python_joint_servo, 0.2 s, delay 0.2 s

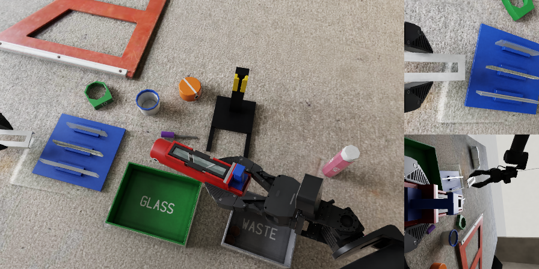R joints 8 -38 16 -131 -27 27 43, 346 14 137, 21 94 -28, 97 -24 -7, 52. L joints -32 87 -53 -63 25 -22 -73, 337 562 41, 8 -37 -93, -98 -20 0, 44. Camera 157 -5 761, 40 10 -91, 25 -97 0
right.servo_j([0.140, -0.668, 0.278, -2.281, -0.468, 0.467, 0.751])
right.gripper.move(0.052)
left.servo_j([-0.567, 1.520, -0.933, -1.094, 0.444, -0.376, -1.273])
left.gripper.move(0.044)

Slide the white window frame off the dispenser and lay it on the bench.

right.gripper.move(0.038)
left.servo_j([-0.562, 1.464, -0.940, -1.017, 0.417, -0.410, -1.261])
left.gripper.move(0.031)
